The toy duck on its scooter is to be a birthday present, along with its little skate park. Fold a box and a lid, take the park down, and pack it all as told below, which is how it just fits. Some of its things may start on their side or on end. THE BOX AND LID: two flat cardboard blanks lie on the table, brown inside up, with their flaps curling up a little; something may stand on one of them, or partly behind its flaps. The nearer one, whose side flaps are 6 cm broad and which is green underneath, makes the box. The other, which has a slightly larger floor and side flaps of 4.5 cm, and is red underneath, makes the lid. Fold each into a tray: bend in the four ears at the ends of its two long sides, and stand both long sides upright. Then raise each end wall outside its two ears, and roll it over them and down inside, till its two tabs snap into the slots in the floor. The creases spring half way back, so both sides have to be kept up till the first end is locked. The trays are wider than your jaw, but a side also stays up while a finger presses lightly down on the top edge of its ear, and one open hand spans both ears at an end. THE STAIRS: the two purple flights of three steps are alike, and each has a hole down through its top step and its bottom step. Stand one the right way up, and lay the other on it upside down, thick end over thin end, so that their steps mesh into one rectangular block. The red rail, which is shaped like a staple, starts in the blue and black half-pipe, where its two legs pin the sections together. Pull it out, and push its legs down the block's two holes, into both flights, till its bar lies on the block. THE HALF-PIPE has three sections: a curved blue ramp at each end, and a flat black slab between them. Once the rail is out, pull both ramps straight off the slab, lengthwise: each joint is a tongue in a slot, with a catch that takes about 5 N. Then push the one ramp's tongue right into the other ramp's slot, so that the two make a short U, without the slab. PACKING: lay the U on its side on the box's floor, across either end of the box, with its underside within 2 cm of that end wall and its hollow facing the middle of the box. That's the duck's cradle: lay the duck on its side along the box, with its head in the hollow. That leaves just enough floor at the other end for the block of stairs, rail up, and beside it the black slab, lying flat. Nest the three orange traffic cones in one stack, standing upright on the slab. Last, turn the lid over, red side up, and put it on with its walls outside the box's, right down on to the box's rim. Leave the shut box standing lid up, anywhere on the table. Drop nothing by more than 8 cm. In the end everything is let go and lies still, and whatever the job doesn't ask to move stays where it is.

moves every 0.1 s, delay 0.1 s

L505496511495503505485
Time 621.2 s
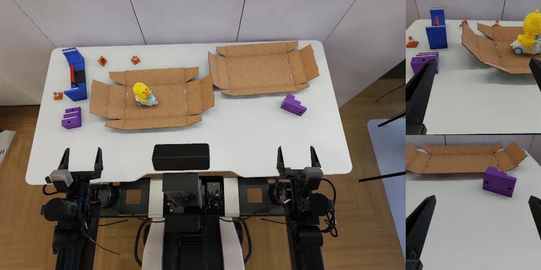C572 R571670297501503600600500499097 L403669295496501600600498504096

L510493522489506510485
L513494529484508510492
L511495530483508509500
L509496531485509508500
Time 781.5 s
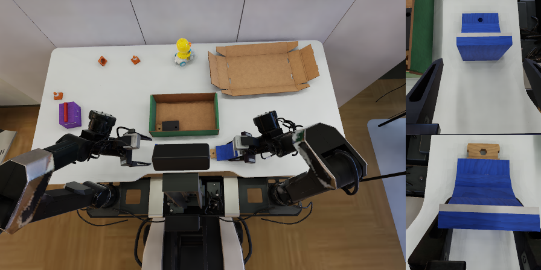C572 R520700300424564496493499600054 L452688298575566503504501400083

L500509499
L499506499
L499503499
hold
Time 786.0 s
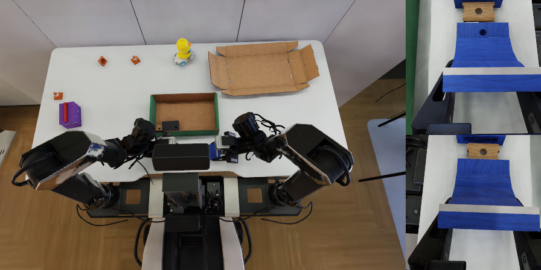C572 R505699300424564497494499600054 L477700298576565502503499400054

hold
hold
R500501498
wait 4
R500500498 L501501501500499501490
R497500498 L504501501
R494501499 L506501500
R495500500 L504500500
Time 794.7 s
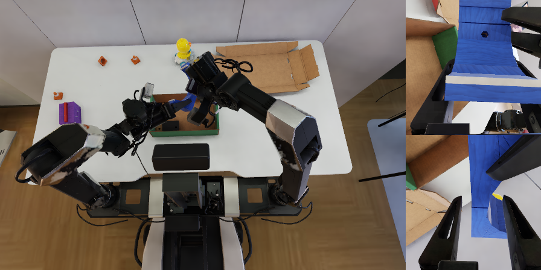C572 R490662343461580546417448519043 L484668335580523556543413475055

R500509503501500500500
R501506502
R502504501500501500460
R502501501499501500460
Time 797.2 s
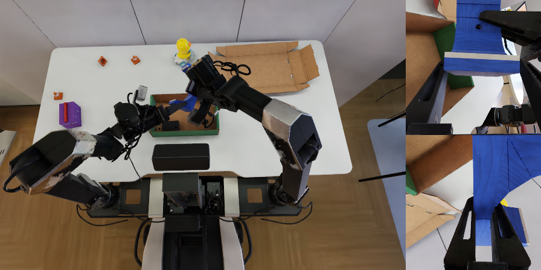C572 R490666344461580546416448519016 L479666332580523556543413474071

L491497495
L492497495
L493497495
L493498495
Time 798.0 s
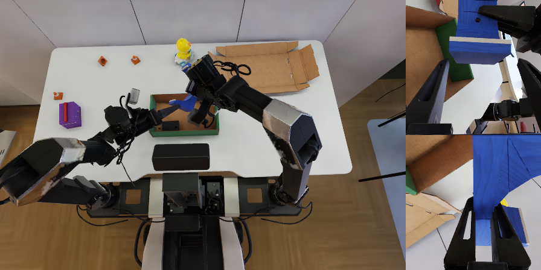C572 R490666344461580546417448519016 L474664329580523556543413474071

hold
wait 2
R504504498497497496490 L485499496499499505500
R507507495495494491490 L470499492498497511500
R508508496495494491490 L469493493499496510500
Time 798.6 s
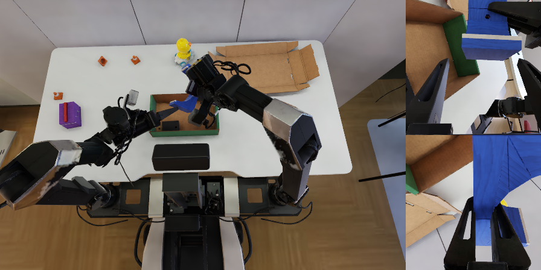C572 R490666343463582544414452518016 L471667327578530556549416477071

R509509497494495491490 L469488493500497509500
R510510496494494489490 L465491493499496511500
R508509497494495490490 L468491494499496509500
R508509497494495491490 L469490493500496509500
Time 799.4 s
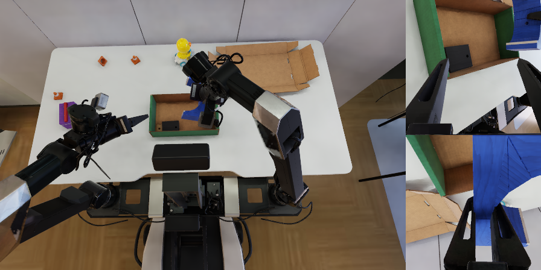C572 R497671339480594527403477507016 L445665320559555559574434487071

R509509496494494490490 L469494494499496510500
R510509496494494490490 L469494494499496510500
R510510496494494489490 L466495493498495511500
R510510496494495490490 L469495493498495510500
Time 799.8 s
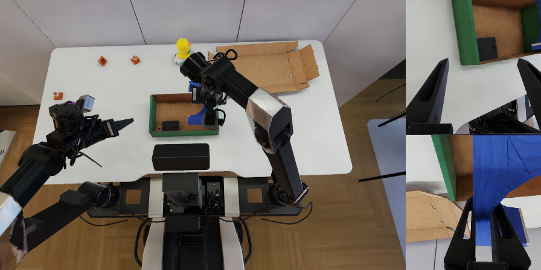C572 R500674337491598519400491499016 L433665316547566559585447492071

R505507498497498494490 L469495493498495510500
R503503500 L468496493498496511500
R502501500 L470496494498496510500
R502502499 L482497498499496505500
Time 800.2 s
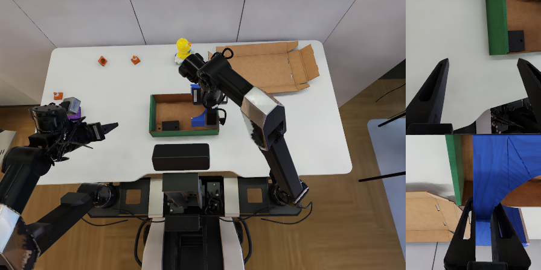C572 R501675337496599516400497496016 L421664313534574558592461497071

R502503499 L485498498499497504500
R503503499 L484499497499498505500
R502503499 L484498497499497505500
R502502499 L488498498499498504500
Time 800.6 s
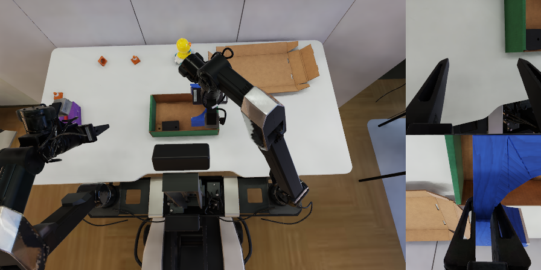C572 R501675337496599517400497496016 L414663311526578557595468500071

R501501500 L490499499500498503500
L491499499500498503500
L491500498499498503500
L491499498499498503500
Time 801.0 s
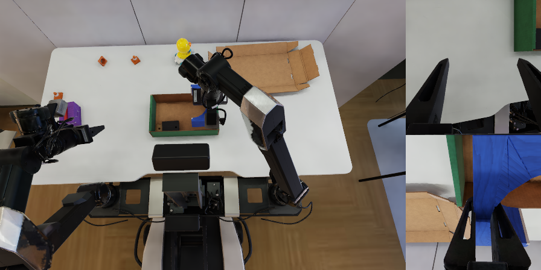C572 R502676337497599516400498496016 L411663310522579557596472502071

L491499499499498503500
L494499500
L497499501
hold
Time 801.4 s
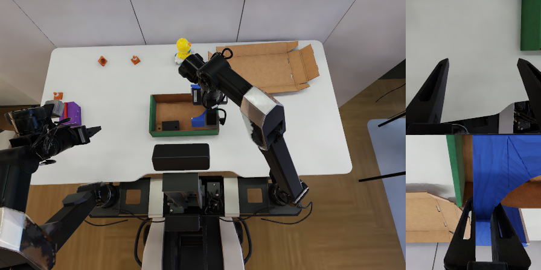C572 R502676337497599516400498496016 L408663309519580557597475503071

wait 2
R502500501508500501490
R504500503516501501490
R505504497510501500490
R502510493
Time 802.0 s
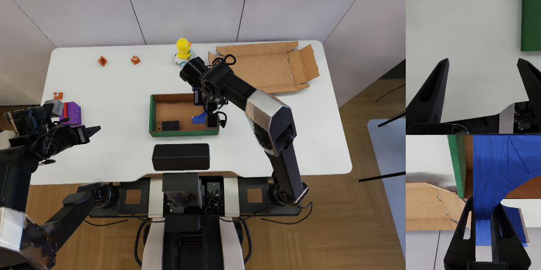C572 R502676339496596529400497496016 L408663309519580557597475504071

R501514494
R501515493
R501514494
R500514497
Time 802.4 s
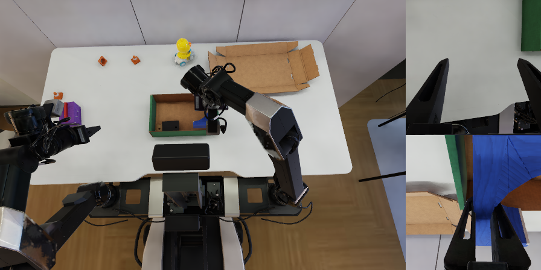C572 R503681337497596529400498497016 L408663309518580557597475504071

R500520499495500500490
R501524500490500500490
R501525501489500499490
R501523499490499499490
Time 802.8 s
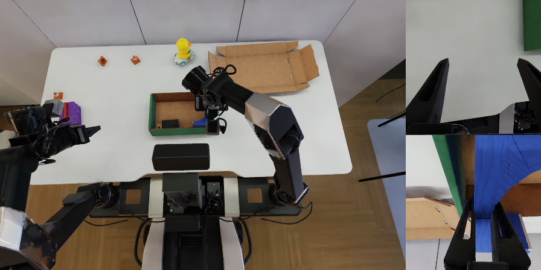C572 R502684338494596527400495497016 L408663309518580557597475504071

R502522497493500498490
R502520498494500498490
R503522497493500498490
R503522495493500498490
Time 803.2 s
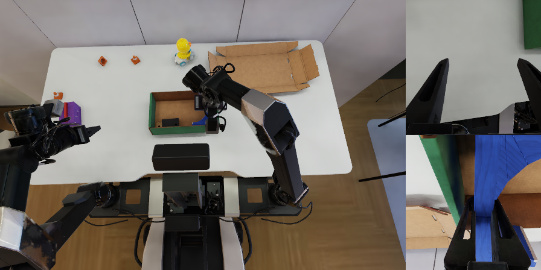C572 R502687338494597523400495496016 L408663309518580557597475504071

R503522496493500498490
R504522497494501497490
R504524497495501497490
R504524497495501497514
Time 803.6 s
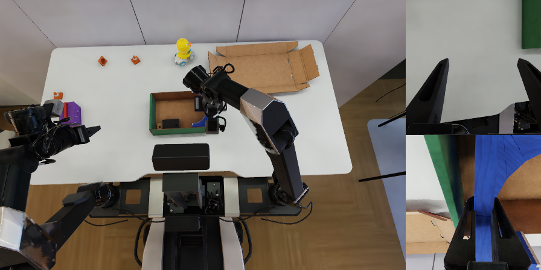C572 R502688338493598521400494496016 L408663309518580557597475504071

R504523497495500497507
R505521496494500496500
R503507497
R502502498
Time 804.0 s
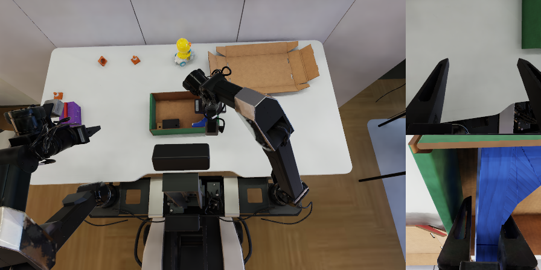C572 R502695338496598517400497497023 L408663309518580557597475504071

R502502498
R501501498
R501501498
hold
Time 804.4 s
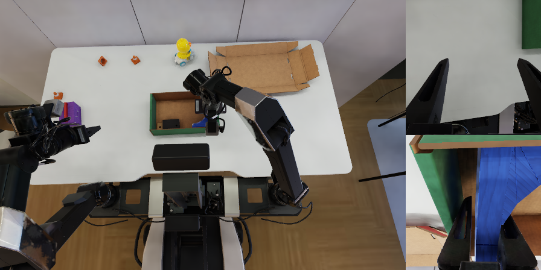C572 R502695338496599516400497497023 L408663309518580557597475504071

hold
hold
R500483500
R500466500
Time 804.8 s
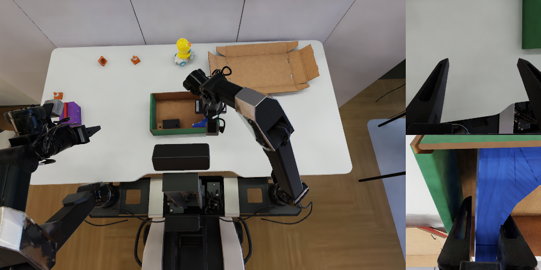C572 R503694337497599515400498497023 L408663309518580557597475504071

R488473503502500499500
R476489505503500497500
R470502503502499494500
R467505502502499494500
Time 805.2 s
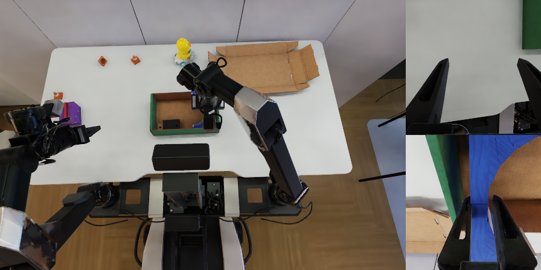C572 R500686337502599516400503498023 L408663309518580557597475504071

R478515503502499494500
R489527503501499494500
R498530501499500493500
R500527500499500492500
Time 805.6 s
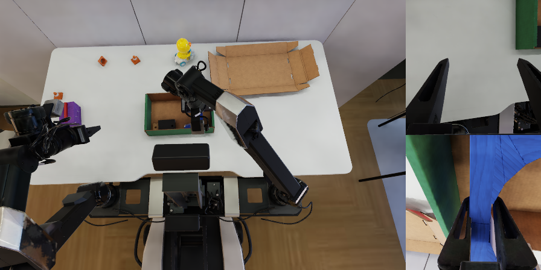C572 R494692337511598517401512497023 L408663309518580557597475504071

R499517500500499495500
R498516499499499497500
R498520499
R504519499
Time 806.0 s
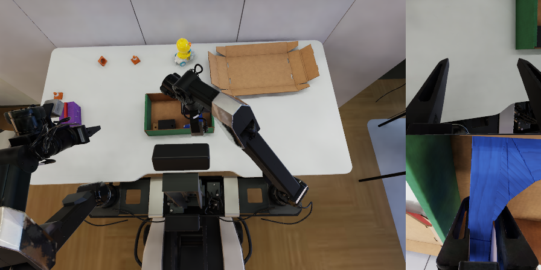C572 R494694338515597518401516497024 L408663309518580557597475504071

R509518499
R511519498497500497500
R511518498497501496500
R512514499497501496500
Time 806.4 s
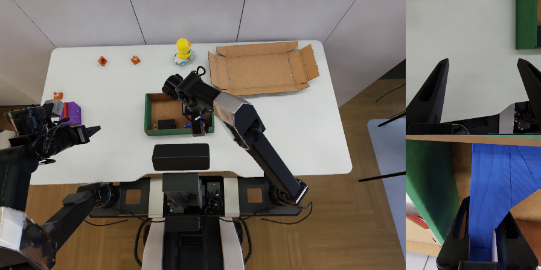C572 R495696338512597520401513497024 L408663309518580557597475504071

R514513498497501496500
R516512498497501496500
R516510498497501496500
R514508498497500496500
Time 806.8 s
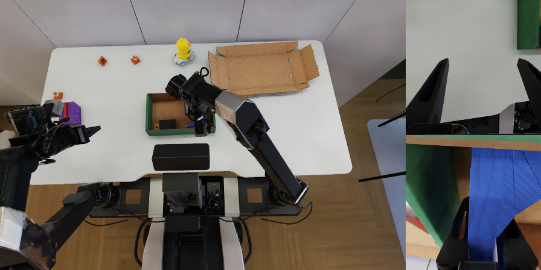C572 R497697338512597519401513497024 L408663309518580557597475504071

R511508498498500496500
R509508498498501496500
R507508498498501496500
R507508498498500496500
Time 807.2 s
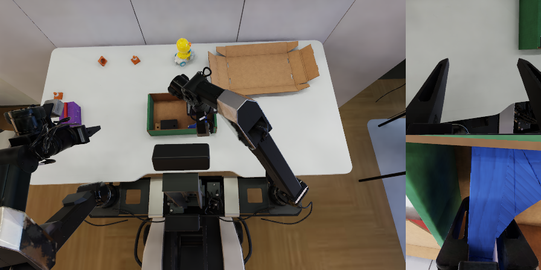C572 R499697338513597519401514497024 L408663309518580557597475504071

R507508498498500496500
R507508498498501496500
R506507498498500496500
R506507498498500496500
R502500500503500499507
R497494501508499501507
R495488500512498505500
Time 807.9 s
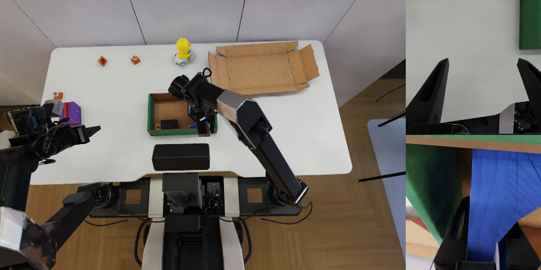C572 R500698338515597520401516497028 L408663309518580557597475504071

R492482498516497509500
R495482498517497509500
R496484497517497509500
R496485497516497508500
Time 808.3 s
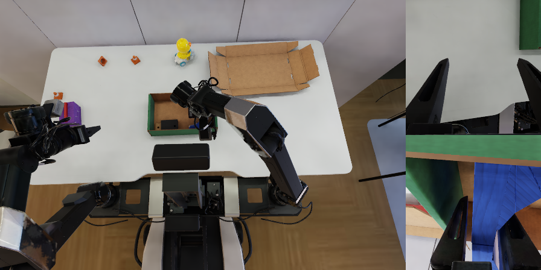C572 R499694338506592539400508497030 L408663309518580557597475504071

R496485496516496508500
R496490497510497506500
R497494497504499503500
R496496500
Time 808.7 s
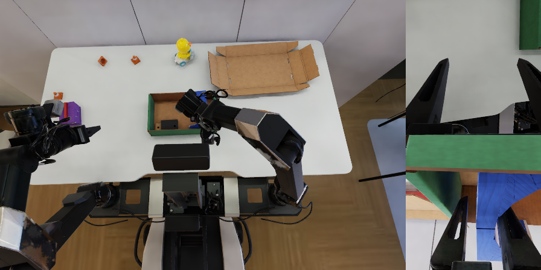C572 R499690337498585553400501494030 L408663309518580557597475504071

R496496500
R496496501
R496496501
R497497501
R497498500
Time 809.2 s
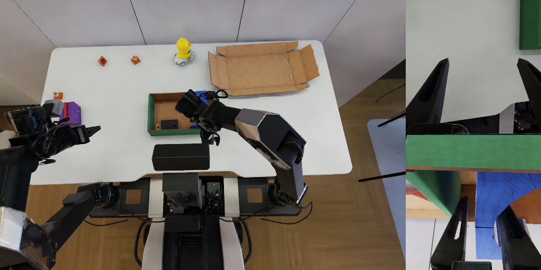C572 R499690337497584553400501494030 L408663309518580557597475504071

R498499500
hold
hold
hold
R501500500500500500470
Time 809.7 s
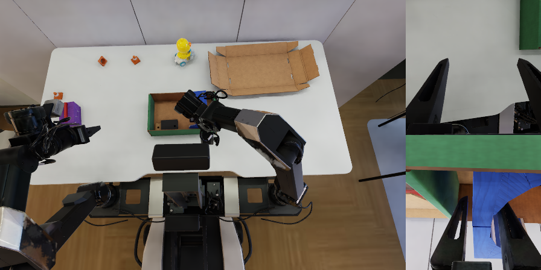C572 R498690337497584554400500494030 L408663309518580557597475504071

R501500500500500500470
R501499500500500500484
R501500500500500500486
R501500500500500500486
R501500500500500500486
R501496500499500500490
R501492500497500500490
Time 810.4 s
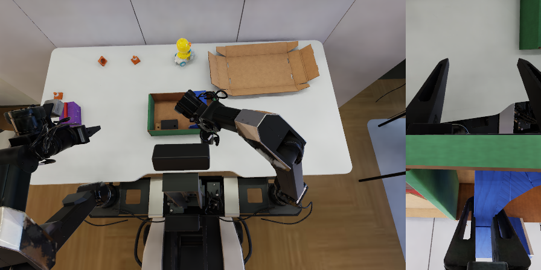C572 R498689337497584554400500494016 L408663309518580557597475504071

R501488499492500500490
R501486499488500501490
R501486499487500502490
R501486500487501501490
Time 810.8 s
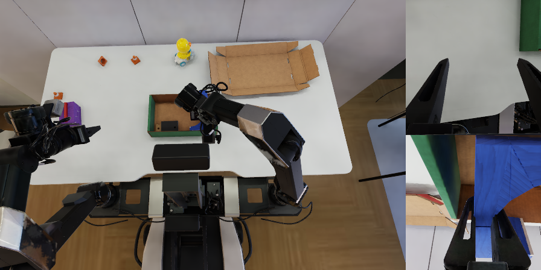C572 R499687335498591541400501493016 L408663309518580557597475504071

R501487501487501501490
R500487503487500501490
R500491504493501501490
R499495505
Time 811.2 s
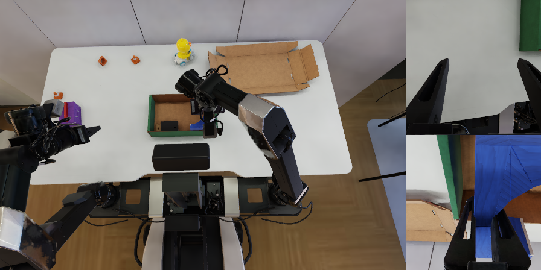C572 R500683334499597524400500494016 L408663309518580557597475504071

R499498502
R499498501
R499498501
R499498501
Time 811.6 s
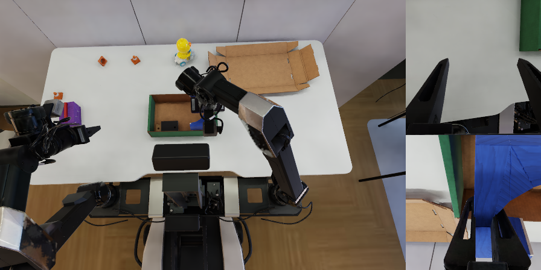C572 R500682335498597523400500494016 L408663309518580557597475504071

hold
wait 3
R503500498499501500490
R506501496498503500490
R505505497497503500490
